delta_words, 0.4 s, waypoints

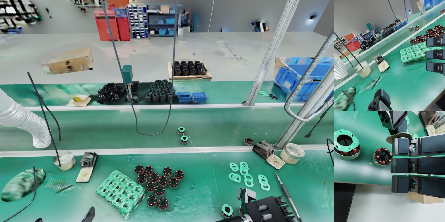R 363 741 253, -8 95 31, -90 -21 39, 0, tips -113 -76 121, -80 -74 108, -57 -92 108, -35 -109 101. L -408 678 176, -29 35 89, 95 3 30, 114, tips -111 41 144, -161 174 130, -136 197 130, -109 215 122. Base. Camera 819, 0 66 75, 100 0 0

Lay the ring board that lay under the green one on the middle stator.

R left 8 down 10 near 1 tipaway 0t500500500i500500500m500499501r500500500 L right 0 tipaway 0t500500500i500499500m501499500r500500500 B500500500
